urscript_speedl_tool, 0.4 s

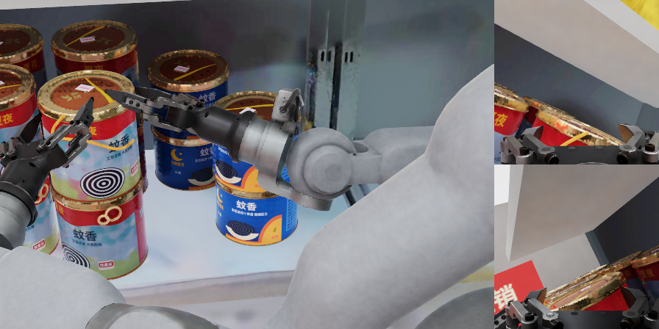R -172 525 995, -92 -20 34, 23 41 88, 89. L -245 530 952, 22 -19 96, 87 -41 -28, 89. Camera 819, 0 55 84, 100 0 0

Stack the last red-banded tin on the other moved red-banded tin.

speedl(in_tool([0.014, 0.026, -0.013, -0.03, 0.00, -0.01]), a=5) # right
rq_move(31) # right
speedl(in_tool([0.019, -0.025, -0.028, 0.02, -0.01, 0.03]), a=5) # left
rq_move(30) # left
